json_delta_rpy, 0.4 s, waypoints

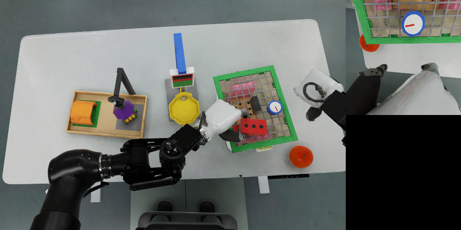R 411 -349 147, 5 -26 -97, 98 18 0, 60, tips 41 85 228, 50 164 224, 11 109 168, -6 123 161, -22 138 155. L 355 -170 95, -4 -70 -71, 99 -9 4, 43, tips -40 91 230, -50 152 230, -16 105 170, 1 120 164, 17 134 159. Camera 160 -10 869, 29 5 -96, 1 -100 -5

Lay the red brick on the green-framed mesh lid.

{"right": {"position": {"x": 0.1, "y": 0.0, "z": 0.0}, "grip": 0.66, "thumb": {"thumb_x": -0.7, "thumb_y": 0.6, "thumb_z": -0.1}, "index": {"index_x": -0.4, "index_y": -0.5, "index_z": 0.2}, "little": {"little_x": 0.0, "little_y": 0.0, "little_z": -0.1}}, "left": {"position": {"x": 0.8, "y": -1.6, "z": -1.9}, "rotation": {"roll": -0.1, "pitch": -0.5, "yaw": -0.4}, "grip": 0.75, "thumb": {"thumb_x": -10.3, "thumb_y": -11.0, "thumb_z": 1.6}, "index": {"index_x": -10.0, "index_y": 12.3, "index_z": -3.4}, "middle": {"middle_x": -0.1, "middle_y": 0.0, "middle_z": -0.1}}}
